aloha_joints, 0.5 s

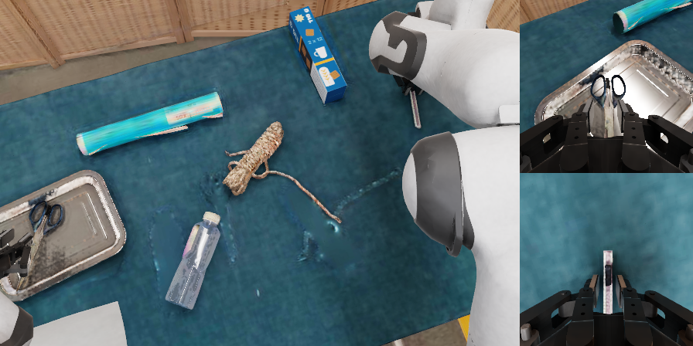R joints -1 41 -17 -103 18 141 -63, 623 -442 20, 0 0 -100, -18 -98 0, 21. L joints -5 10 27 -147 -103 146 98, 461 389 79, 60 -28 -75, -44 -90 -2, 28. Camera 169 3 995, 33 -8 -94, -23 -97 0
[-0.080, 0.179, 0.476, -2.570, -1.803, 2.554, 1.718, 0.33, -0.023, 0.716, -0.293, -1.795, 0.316, 2.466, -1.100, 0.25]

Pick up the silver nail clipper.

[-0.120, -0.013, 0.467, -2.667, -1.584, 2.571, 1.588, 0.34, -0.025, 0.720, -0.291, -1.793, 0.309, 2.467, -1.097, 0.00]
